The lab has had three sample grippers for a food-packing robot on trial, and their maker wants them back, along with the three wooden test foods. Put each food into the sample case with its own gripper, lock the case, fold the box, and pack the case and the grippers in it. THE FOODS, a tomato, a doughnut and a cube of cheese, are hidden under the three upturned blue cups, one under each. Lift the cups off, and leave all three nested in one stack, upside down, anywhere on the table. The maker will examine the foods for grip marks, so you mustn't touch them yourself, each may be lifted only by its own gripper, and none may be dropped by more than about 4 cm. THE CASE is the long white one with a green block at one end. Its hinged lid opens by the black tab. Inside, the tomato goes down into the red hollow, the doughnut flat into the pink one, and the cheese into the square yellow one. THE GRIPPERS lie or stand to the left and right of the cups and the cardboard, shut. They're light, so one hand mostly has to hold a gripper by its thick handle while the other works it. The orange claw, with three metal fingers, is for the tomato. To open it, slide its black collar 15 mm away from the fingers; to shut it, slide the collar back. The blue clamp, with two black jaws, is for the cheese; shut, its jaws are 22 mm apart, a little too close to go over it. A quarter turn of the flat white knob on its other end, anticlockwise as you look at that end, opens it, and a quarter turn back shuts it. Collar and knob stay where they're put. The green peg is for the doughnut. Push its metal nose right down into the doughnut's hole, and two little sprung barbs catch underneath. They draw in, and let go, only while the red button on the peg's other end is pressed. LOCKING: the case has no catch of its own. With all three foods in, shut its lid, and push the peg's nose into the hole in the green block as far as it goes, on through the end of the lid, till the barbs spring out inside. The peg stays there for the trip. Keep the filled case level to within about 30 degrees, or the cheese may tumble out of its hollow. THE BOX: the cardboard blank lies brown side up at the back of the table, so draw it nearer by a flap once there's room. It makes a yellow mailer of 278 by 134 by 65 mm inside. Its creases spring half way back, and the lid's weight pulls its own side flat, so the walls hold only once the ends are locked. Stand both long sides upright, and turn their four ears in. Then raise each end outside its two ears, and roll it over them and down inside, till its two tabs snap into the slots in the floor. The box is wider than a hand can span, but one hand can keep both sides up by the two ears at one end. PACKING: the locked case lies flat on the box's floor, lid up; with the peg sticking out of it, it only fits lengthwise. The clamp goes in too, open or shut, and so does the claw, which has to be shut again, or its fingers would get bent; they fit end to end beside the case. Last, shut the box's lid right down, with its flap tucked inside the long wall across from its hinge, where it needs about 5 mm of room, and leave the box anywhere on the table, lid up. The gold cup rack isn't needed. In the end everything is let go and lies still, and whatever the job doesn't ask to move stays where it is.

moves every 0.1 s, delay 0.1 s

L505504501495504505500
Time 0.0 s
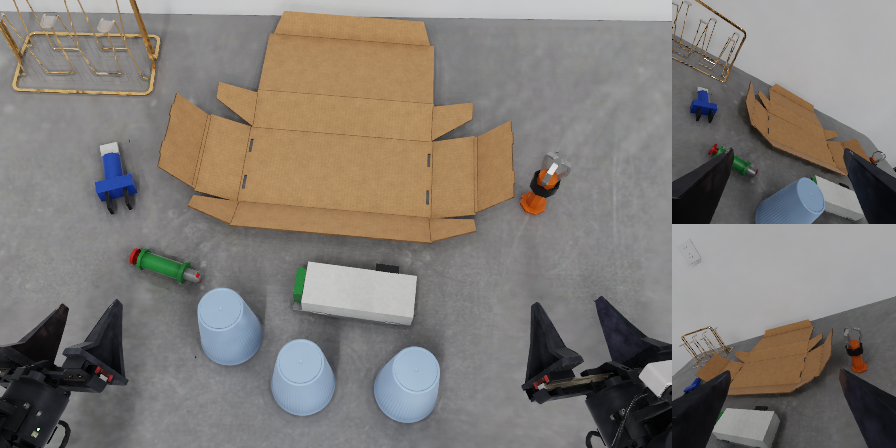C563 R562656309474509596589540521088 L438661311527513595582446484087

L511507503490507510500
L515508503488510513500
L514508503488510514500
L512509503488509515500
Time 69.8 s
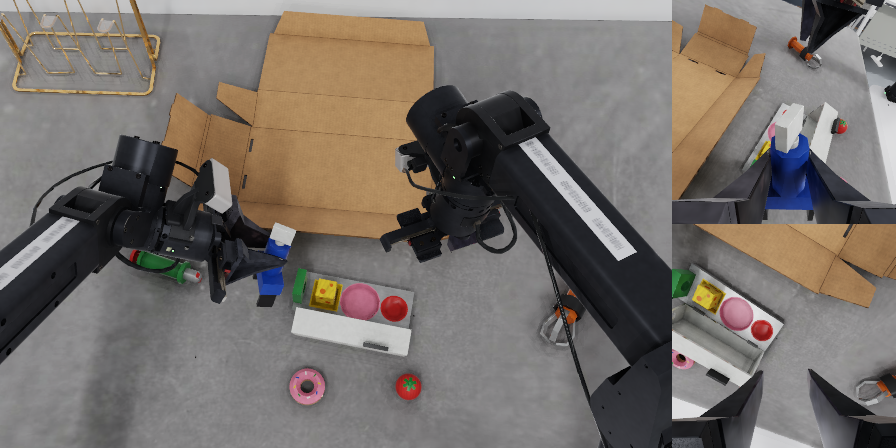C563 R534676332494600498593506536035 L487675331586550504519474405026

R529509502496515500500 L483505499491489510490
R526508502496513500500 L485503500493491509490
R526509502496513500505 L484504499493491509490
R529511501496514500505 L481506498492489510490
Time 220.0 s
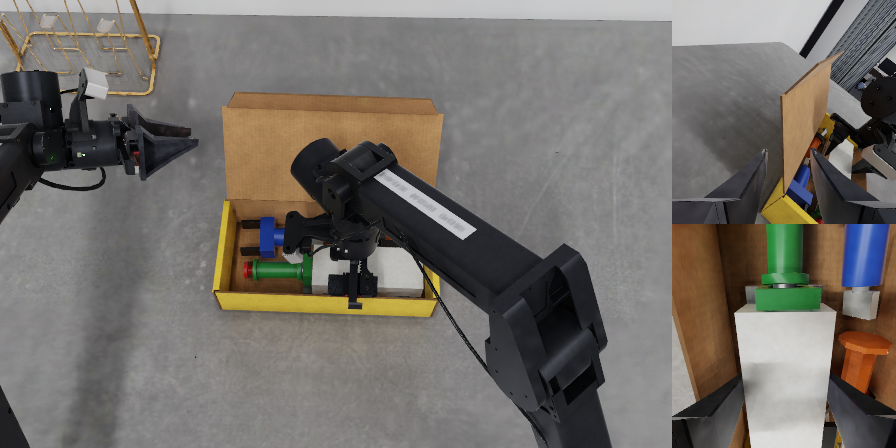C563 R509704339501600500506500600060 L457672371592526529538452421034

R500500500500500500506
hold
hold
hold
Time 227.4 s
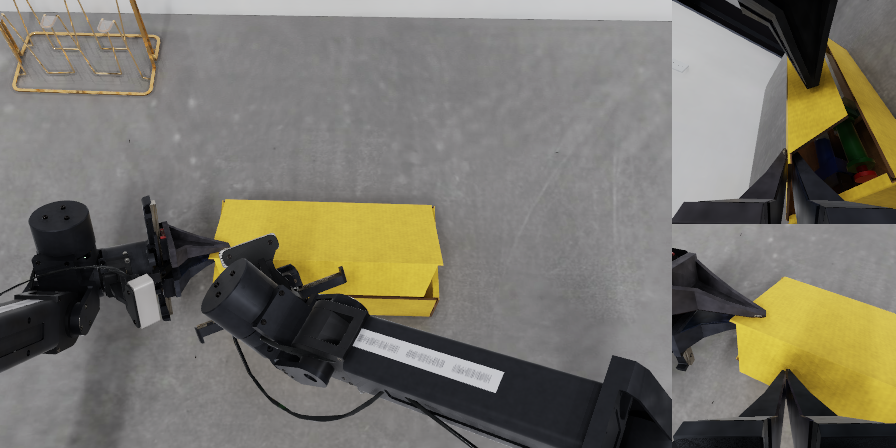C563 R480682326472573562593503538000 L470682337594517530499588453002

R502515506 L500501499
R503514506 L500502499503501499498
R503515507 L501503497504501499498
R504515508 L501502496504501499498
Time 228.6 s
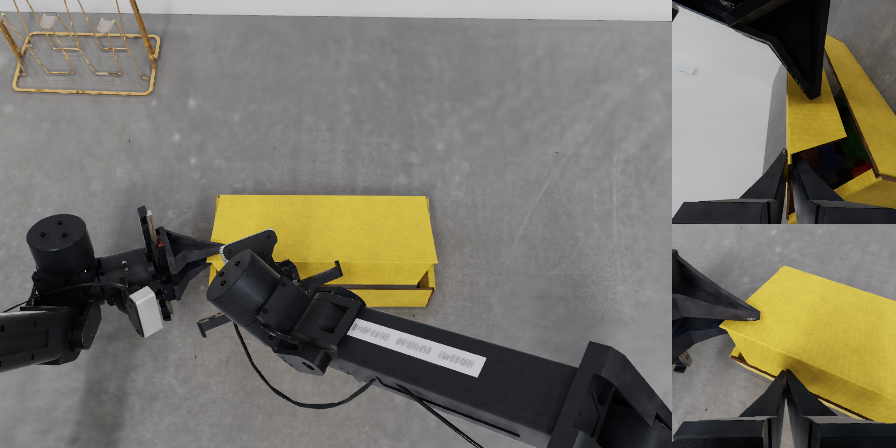C563 R479687329470574560592504540000 L469684338593515535499593462002

R506508507 L503500494499504498498
R506506505 L503500494499504498498
R505503504 L503499494499504498498
R503499502 L503499494499503499498
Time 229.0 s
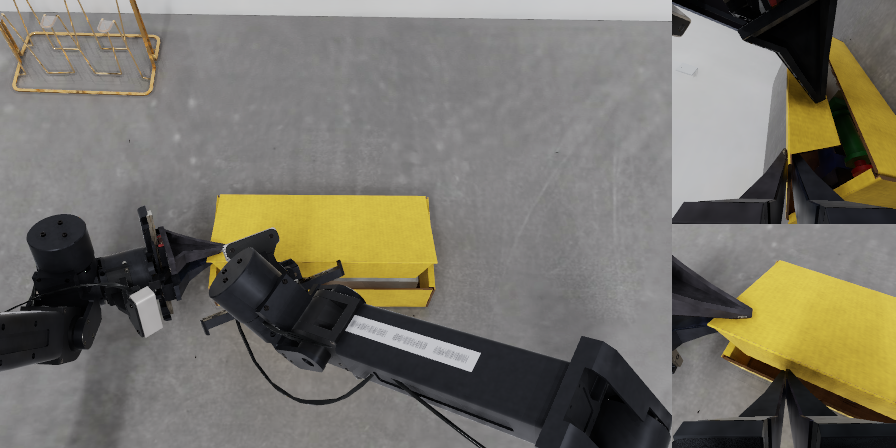C563 R479689330472575560592503539000 L469684338593515535499593463002

R503499502 L503499494499503499498
R503499502 L503499494499503499498
R502499502 L503499494499503499498
R502498502 L503499495499503499498
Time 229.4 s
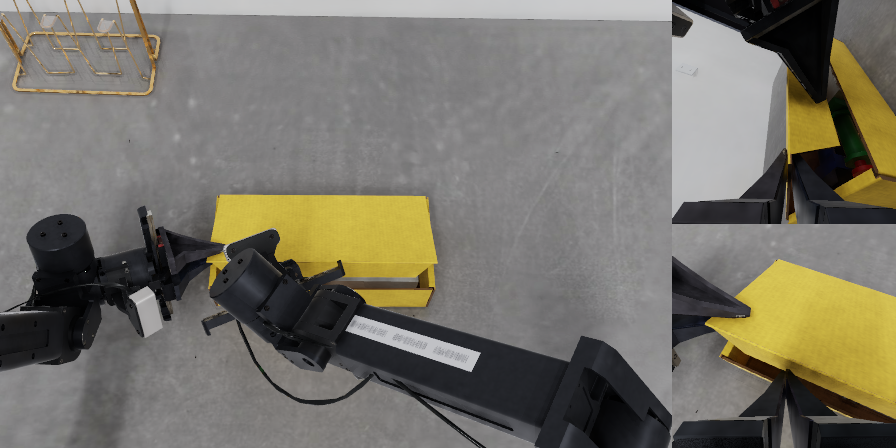C563 R480689330472575560592503539000 L469684338593515534499593462002

R502499502 L503499495499503499498
R501499501 L502500496
L502500497
hold
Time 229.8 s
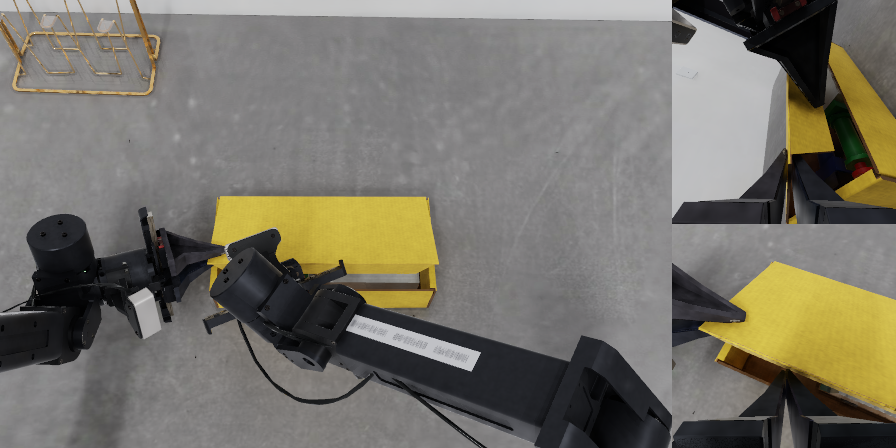C563 R480689330473575560592502539000 L469684337594514532499593462002

hold
hold
hold
hold
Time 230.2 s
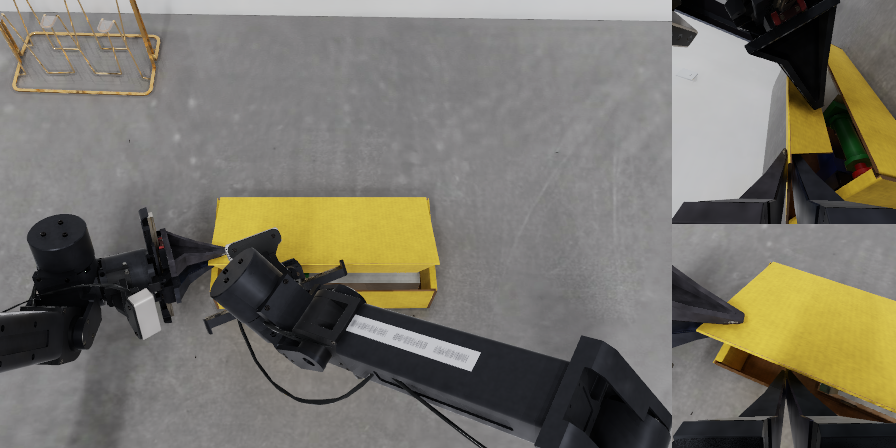C563 R480689330474575561592501538000 L469683336594514532499592462002

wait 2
R498497501501497501500
R497496503501495501500
R497499499500496501500 L499504500503500500498
R496501494500497502500 L499507499506499500498
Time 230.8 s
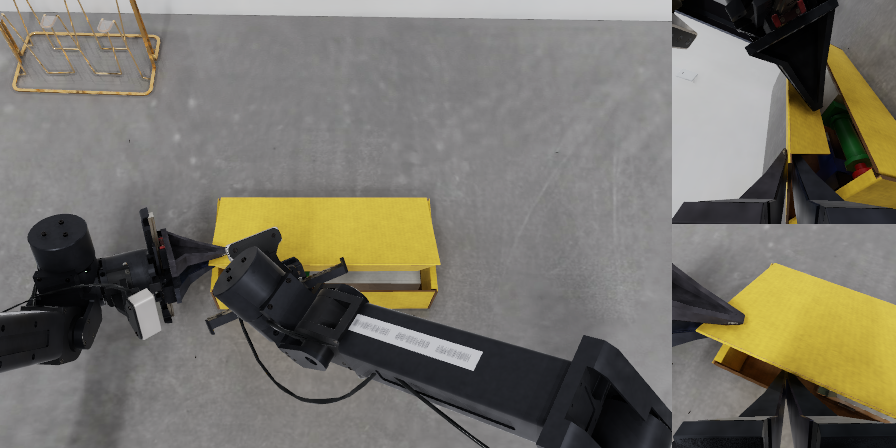C563 R481689330473575561592500540000 L470683336594514531499592462002

R496503493 L499508498508499500498
R495502494 L498508499509498501498
R495501494 L497508501510498501498
R494502494 L497509502510497501498
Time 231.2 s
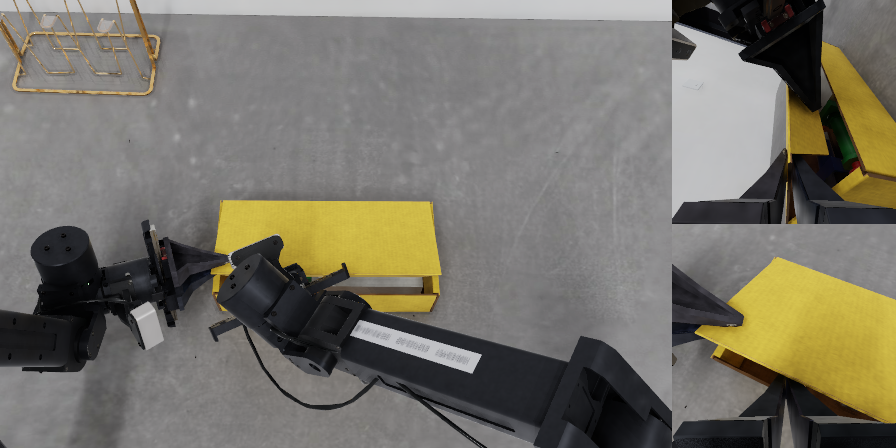C563 R481692329472575560591500542000 L470686334595510530499595470002

R494501494 L497509503510497501498
R494500495 L496509503510496501498
R494498496 L497506504507496501498
R493496498 L496502505504496501498
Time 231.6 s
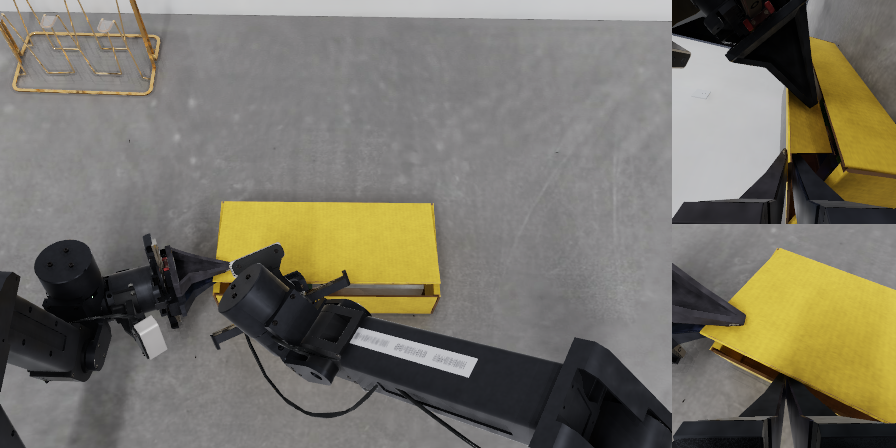C563 R482694328473575560591500542000 L470689333595507530500598479002

R493493486 L496501505502496501498
R493490474 L496501505502496501498
R498484481 L496501506502496501498
R502482493497498502500 L496502508502494502498
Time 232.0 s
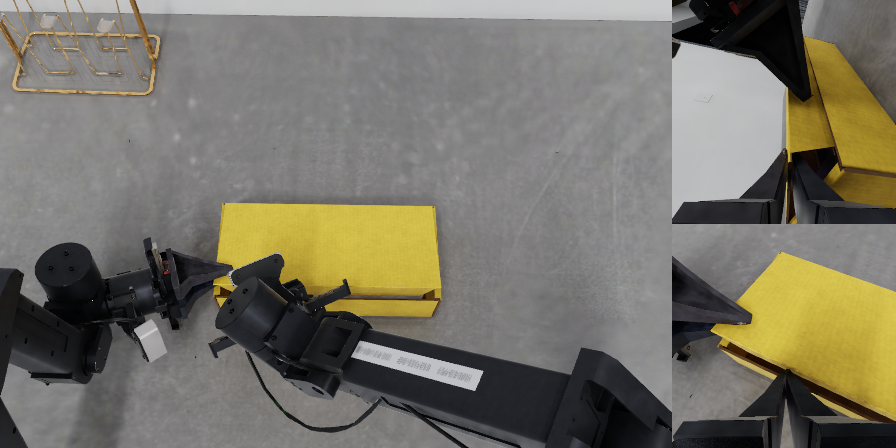C563 R481691325472573563591500540000 L471689332596506529500598480002

R507483500496498500500 L495501510502493502498
R507482502496497500500 L495501510502493502498
R501492509496495500500 L495501511502494501498
R495501519495494500500 L495501510502494501498
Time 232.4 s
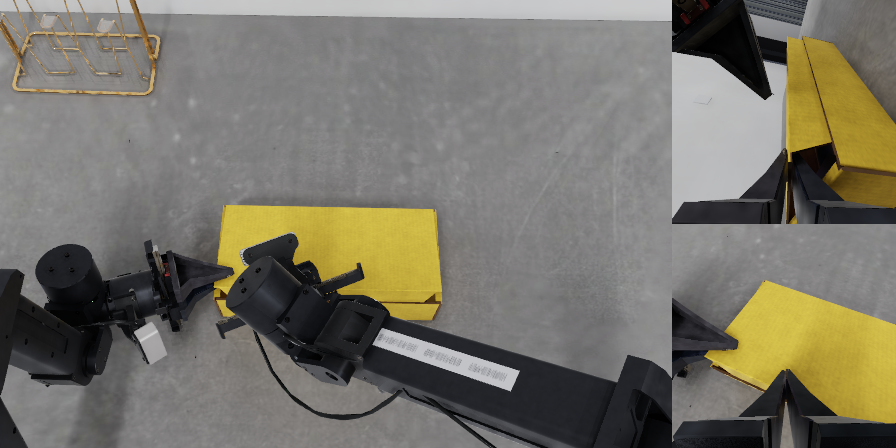C563 R485683329474571565593500537000 L471689332596506528499598481002

R492512509495494500500 L496500509501494501514
R491519493495494500500 L496500509501495501509
R488516484495493501500 L487501506499493501506
R489511486495494501500 L478503500496492501500
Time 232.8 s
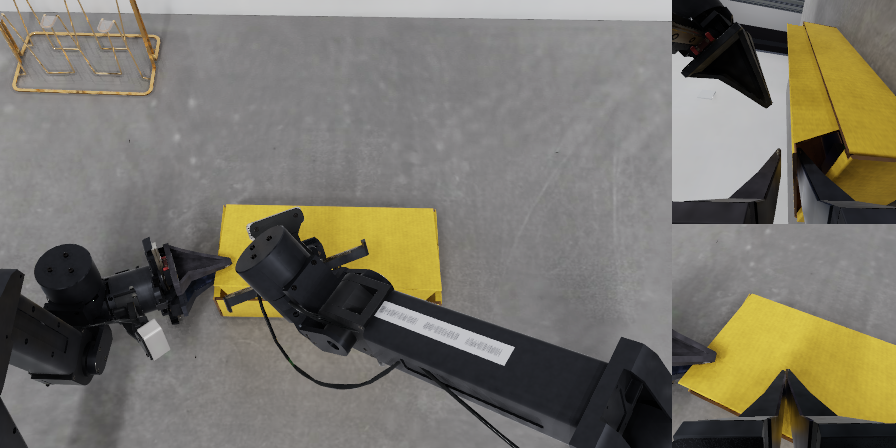C563 R487685335475572565593499537000 L469688335594507534498599485011

R490507488495494502500 L472503498496490501500
R490507488495494501500 L473503498496491501500
R490514486495494501500 L474492497497491500516
R490522485495494501500 L475481497497491500516
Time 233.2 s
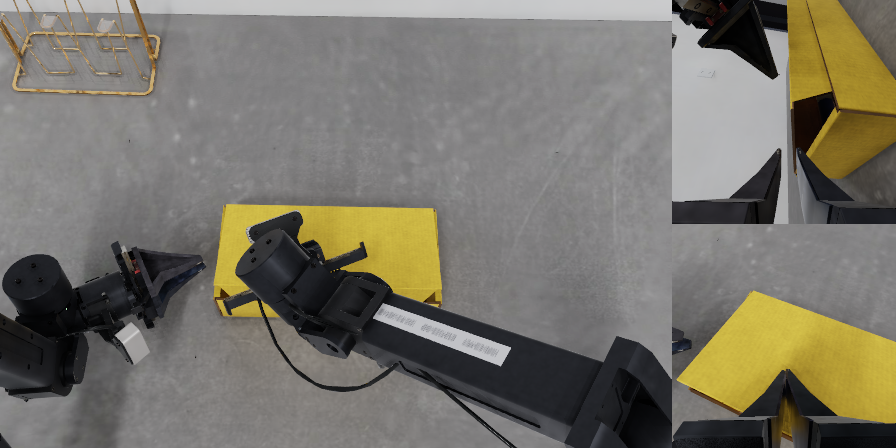C563 R486686335474572565593500538000 L459687335588509546498599485014

R493519488496495501500 L484484497496494499510
R493515491496496501500 L485485497495494498518
R494515491496496501500 L481482497494493498516
R494514490496496500500 L484484498495494498510
